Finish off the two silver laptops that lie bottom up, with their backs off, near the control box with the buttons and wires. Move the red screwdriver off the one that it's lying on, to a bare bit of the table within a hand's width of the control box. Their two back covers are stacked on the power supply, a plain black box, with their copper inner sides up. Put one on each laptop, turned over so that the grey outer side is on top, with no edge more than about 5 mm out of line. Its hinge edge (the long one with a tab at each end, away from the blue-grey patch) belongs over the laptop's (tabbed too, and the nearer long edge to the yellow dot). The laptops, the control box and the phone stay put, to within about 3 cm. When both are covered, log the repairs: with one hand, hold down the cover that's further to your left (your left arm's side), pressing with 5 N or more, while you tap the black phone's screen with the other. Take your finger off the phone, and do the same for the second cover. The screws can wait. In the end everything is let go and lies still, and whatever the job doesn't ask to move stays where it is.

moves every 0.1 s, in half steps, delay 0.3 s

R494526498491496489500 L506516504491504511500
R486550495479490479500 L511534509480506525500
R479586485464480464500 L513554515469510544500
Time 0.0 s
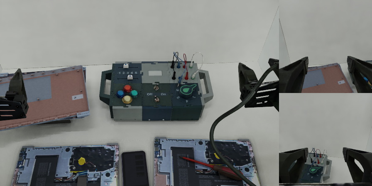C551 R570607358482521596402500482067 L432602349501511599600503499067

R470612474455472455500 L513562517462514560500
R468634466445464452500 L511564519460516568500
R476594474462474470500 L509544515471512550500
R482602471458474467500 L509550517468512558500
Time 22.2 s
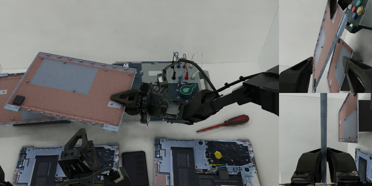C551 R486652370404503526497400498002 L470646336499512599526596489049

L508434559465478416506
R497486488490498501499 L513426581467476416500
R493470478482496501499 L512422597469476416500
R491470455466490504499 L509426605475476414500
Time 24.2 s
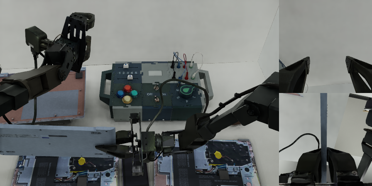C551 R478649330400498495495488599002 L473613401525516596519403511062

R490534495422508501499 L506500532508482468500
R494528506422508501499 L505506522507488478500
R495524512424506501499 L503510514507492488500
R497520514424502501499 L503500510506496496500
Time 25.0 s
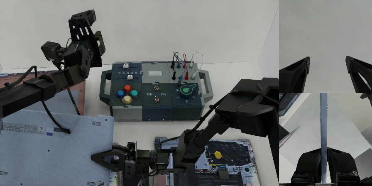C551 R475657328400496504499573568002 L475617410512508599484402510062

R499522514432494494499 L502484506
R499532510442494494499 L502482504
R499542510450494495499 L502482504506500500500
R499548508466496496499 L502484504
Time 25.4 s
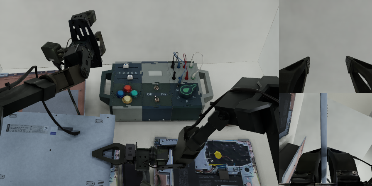C551 R475659331400497503498595530002 L475617410512508599484402510062

R500550504478498499499 L502486504
R498532502486498499499 L502486504
R498518500490498499499 L502486504
R498506502492500501499 L502486504
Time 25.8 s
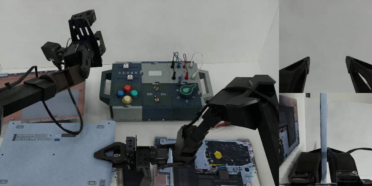C551 R476665332400501500501600506002 L475617410512507599483402509062

R498506500494500500499 L502486504
R498504500494500502499 L502486504
R498504500494500502499 L502490504
R498504500494500500499 L500494502
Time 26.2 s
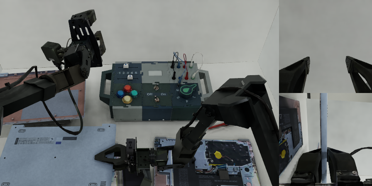C551 R476668332400501500501600503002 L475616410512507599483402509062

hold
R498504500494498500499
R498504500494498500499
hold
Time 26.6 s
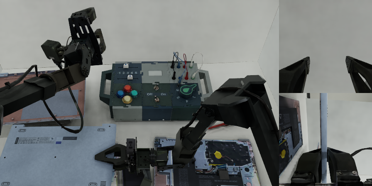C551 R476668332400501500501600503002 L475615410512506599483402508062

R498504502494500500499
R498502502494500502499
R498502502494500502499
R498516504494498494499
R496530506493496484499
R496538508493494480499
R496538506495494480499
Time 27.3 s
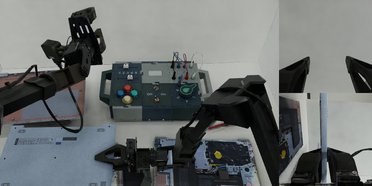C551 R476668332400501499501600503002 L475615410512506599483402508062

R496532506495494482499
R496528506495496484499
R496522506495496488499
R496516506497498490499
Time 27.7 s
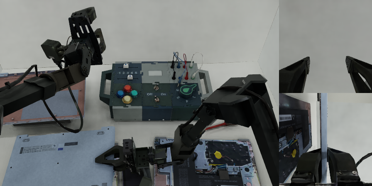C551 R475674333401513496512599502002 L475615410512506599484402507062

R496510504496500494499
R496504504
R496498502
R496498502
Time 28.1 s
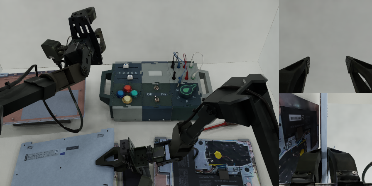C551 R475678333402520494520598503002 L475615410512506599484402507062

R496498502
R496498502
R496498502
R496498502
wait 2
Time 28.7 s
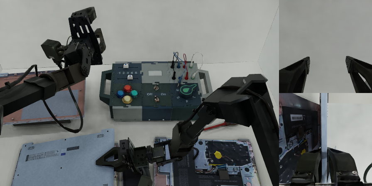C551 R475678334402521494521598502002 L475615410512506599484402507062

hold
hold
R498500498
R498498498
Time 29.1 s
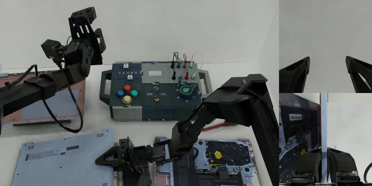C551 R475678334402521494521598501002 L475615410512506599484402507062

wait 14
R498502500
R498504500
R500506500
R500508500
R500508500
R500508498
R500510498501498482515
R500512498502498466515
R504514496505500452524
R508522497505500446514
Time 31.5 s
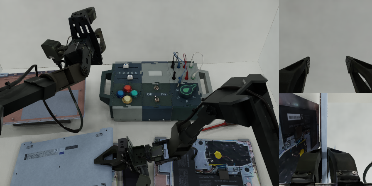C551 R474678334403522494522598501003 L475615410512506599484402507062

R516532499505502446518
R520536501505502450512
R522534501506502464515
R524530504506502476509
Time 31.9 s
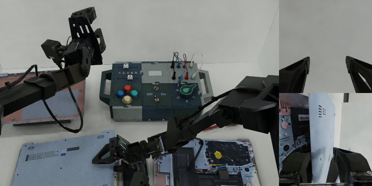C551 R475680334412547494547588501031 L475615411512506599484402507062

R526532504503504488507
R528532502500504496500
R530538498498504498500
R534544498496506496500
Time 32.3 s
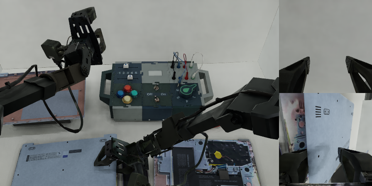C551 R477684334423563497563578503048 L475615411512506599484402507062

R532544496496506496500
R528540496496504496500
R524532496496504496500
R520528497496502494500
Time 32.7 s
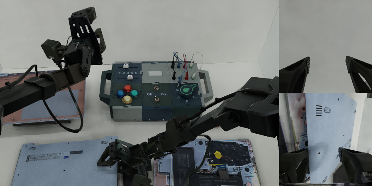C551 R480687334422562499562578503050 L475615411512506599484402507062

R518524495496502494500
R518524495496502494500
R518524495496502494500
R516524495496500494500
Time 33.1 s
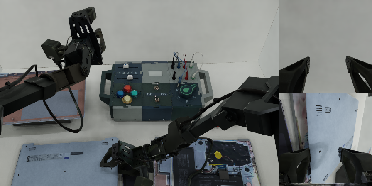C551 R481688334421562500562578502050 L475615411512506599484402507062

R516524495496500494500
R516524495496500494500
R516524497496502494500
R516524497496502494500
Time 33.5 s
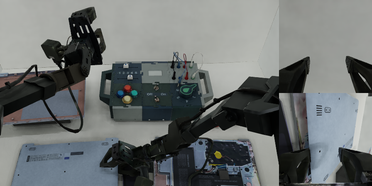C551 R481688334422562500562578502050 L475615411512506599484402507062

R516524497496502494500
R516524497496502494500
R516524497496502494500
R516522497496502496500
R516522495496502496500
R516524495496500494500
R516524495496500494500
R516524495496500494500
R514522497496502494500
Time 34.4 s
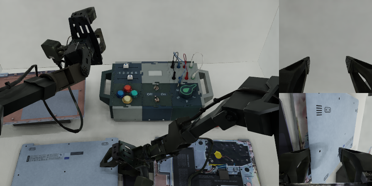C551 R481688334422562501562578502050 L475615411512506599484402507062

R514522497496502494500
R514522497496502496500
R514522495
R514522495
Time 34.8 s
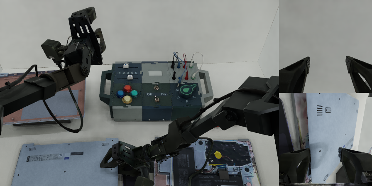C551 R481689334422562500562578502050 L475615411512506599484402507062

R514522495496500494500
R516522495496500494500
R514522495496500494500
R514522497
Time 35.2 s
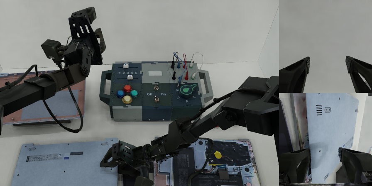C551 R481688334422562500562578502050 L475615411512506599484402507062

R514520497
R514520497
R514520499
R514520499
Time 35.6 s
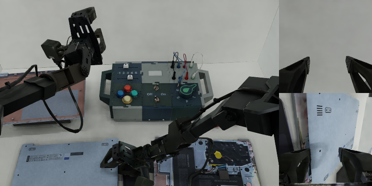C551 R481689334422562500562578502050 L475615411512506599484402507062

R514520499
R514520499
R514520499
R510516497
R510512497
R506508496
R504506496
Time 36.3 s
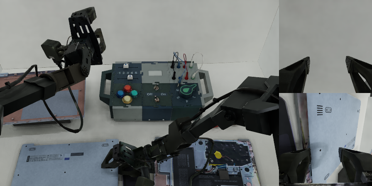C551 R482690334423563500563577501050 L475615411512506599484402507062

R504506498
R504506498
R508508497
R514508497
R522510497
R524508498
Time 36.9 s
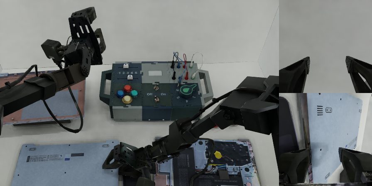C551 R483691334423564500564577501050 L475615411512506599484402507062

R528506498
R528502496
R528478498
R524454498
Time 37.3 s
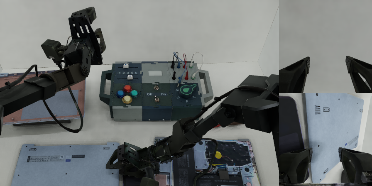C551 R486692334423564500564577500050 L475615411512506599484402507062

R522432499510492503492
R520424499520486501492
R522406497538472502488
R524392496552460501492
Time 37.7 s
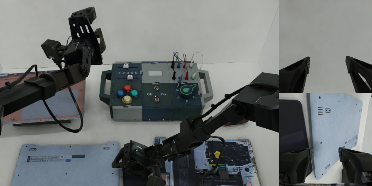C551 R490688334423564499564577501049 L475615411512506599484402507062

R530378496564452502488
R532368494572450503492
R533364492572450503488
R533362490572452503491
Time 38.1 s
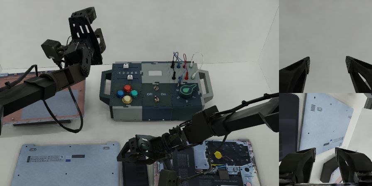C551 R494670334422563500560574530034 L475615411512506599484402507062

R531362486572452501487
R529360488574454501492
R527356488576456499491 L500490496500494500500
R527356488576458499494 L497482492498488500500
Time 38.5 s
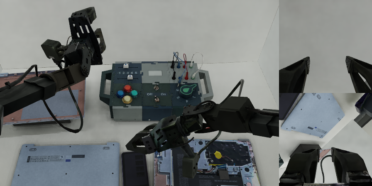C551 R499646331420560504543552574019 L475615411512506599484402507062

R529356484574460497490 L493518478498474498500
R529356482572460497495 L490554465498464496500
R530356476570462494500 L489598445492446499500
R528356474570462494500 L488632431484434501500
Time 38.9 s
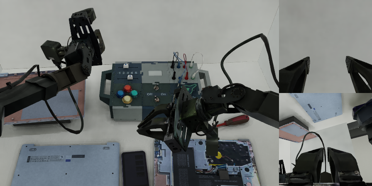C551 R505622327419558508520514597003 L474615410506507600484402508062

R522364471568464494500 L489636421482432503500
R520372473567468494500 L487628419482434505500
R515388477561472494500 L487612425484440505500
R513402481556474496500 L488602429484444503500
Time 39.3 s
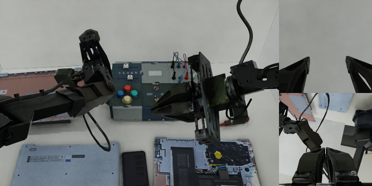C551 R512597322418556514497472596000 L472631402474511596481402506062

R509434487544480497500 L490590433484448503500
R506458492536484496500 L492582435486448503500
R500478500522492497500 L493572445488452503500
R496486504512496499500 L495568452488458503500
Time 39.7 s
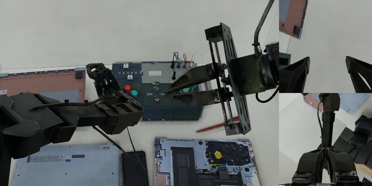C551 R516580317417553519482443580000 L470651389441519579480402509062

R492490505508496501500 L496558466490470503500
R492492507506498500500 L500554474492480501500
R492492507 L501544484496490502500
R492492507 L503538490
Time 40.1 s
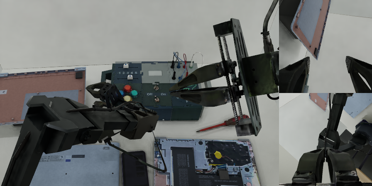C551 R517577315417552521477435573000 L469664381422523558479403511062

R492492507 L502522494
R490492507 L502508496
R490492507 L504500496
R490492507 L504498496
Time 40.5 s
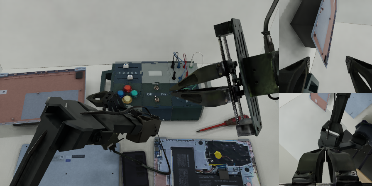C551 R517577315417552521477435572000 L469672378418524552480403512062

R492492507 L502500496
R492492507 L502500496
R492492507 L502498496
R489494509 L502498496
R489494509 L504498496
R492494507 L502500496
R492496507 L504500496
R492496507 L502498496
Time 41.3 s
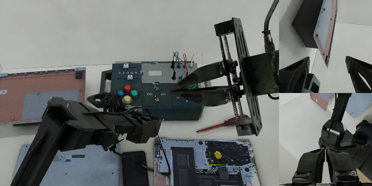C551 R517576315417552522478434572000 L469673378418524552480403512062

R492498507 L502500496
R492500507 L502500496
R492500507 L504498496
R492500507 L502500496
R492500507 L502500496
R492500507 L504498496
R494498506 L504498496
R496498502 L502498496
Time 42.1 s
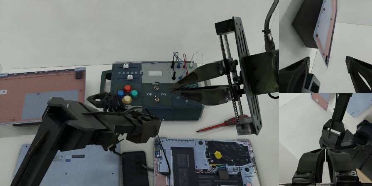C551 R517576315417551522478434572000 L469673378418524552480403512062

hold
L502500496
hold
hold
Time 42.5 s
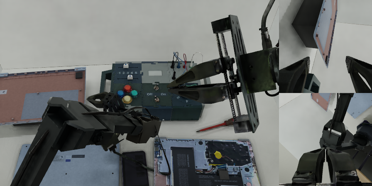C551 R516576316417552522477434571000 L469673378418524552480403512062

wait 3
L488514505504500504500
L475530512505500508500
L456526523507498514500
L442514532509498519500
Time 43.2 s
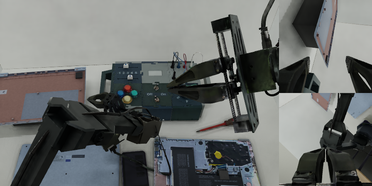C551 R516576316417551522477433571000 L469673378418523552479403511062

L431502540511498519500
L431500540511498521500
L438502534509498519500
L446502529507498516500
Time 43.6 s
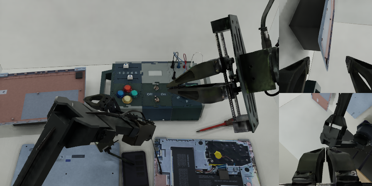C551 R516576316417552522477433571000 L464676382417515554487401506062

L461500522507498512492
L471500518505498508492
L483500511504500504460
L490498507502500502460
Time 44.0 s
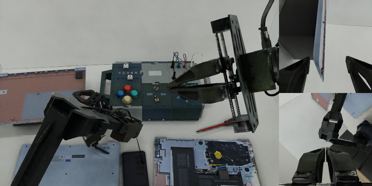C551 R516576316417552522477433571000 L454676387416504553497400501060

L492500505500500502460
L492500503500498502478
L492502501500498502494
L492500501
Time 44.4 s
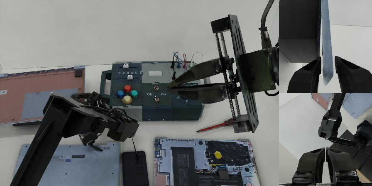C551 R516576316417552522477433571000 L452676389416501554499400499014

L494498504
L494498504
L494498504
L494498504
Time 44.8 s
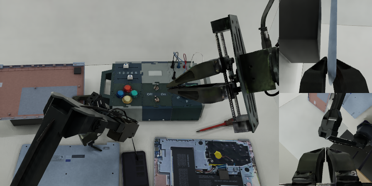C551 R516576316417552522477433571000 L452677389416501554499400500002

L494488504
L494480504
L494460504
L494438504
L500420498495504510499
L506416492491510521499
L519414485482516537499
L531414478477522547499
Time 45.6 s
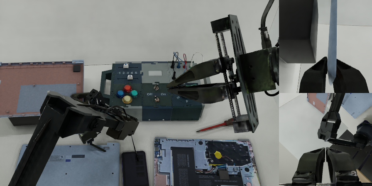C551 R516576316417552522477433571000 L452672389416500554500400501002

L546414473474526556499
L552418471472528560499
L558422470474526564499
L562424470476526565499
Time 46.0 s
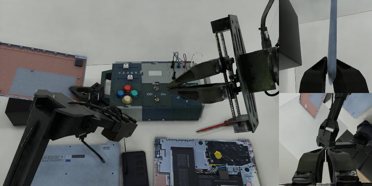C551 R516576316417552522477433571000 L454660386422490562523404513002

L568428468476522565499
L576430469478520567499
L580436469480518567499
L584442471482516567499
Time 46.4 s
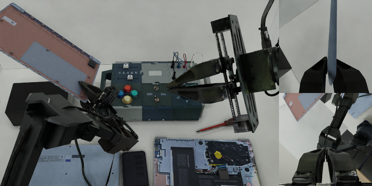C551 R516576316417552522477433571000 L464649381440476576561424524002

L582452469484514569499
L582460469484514569499
L580470465488512569499
L579478461490514567499
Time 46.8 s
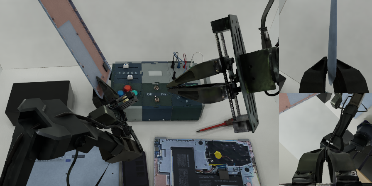C551 R516576316417552522477433571000 L477640376461467586589461525002

L579486455494516568499
L577492451496516568499
L578502443500520568499
L578508435504524566499
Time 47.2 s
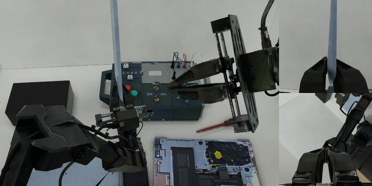C551 R516576316417552522477433571000 L491636371483463591598507521002

L577516431506528565499
L575524429508530565499
L573536430508532565499
L570548434506534565499
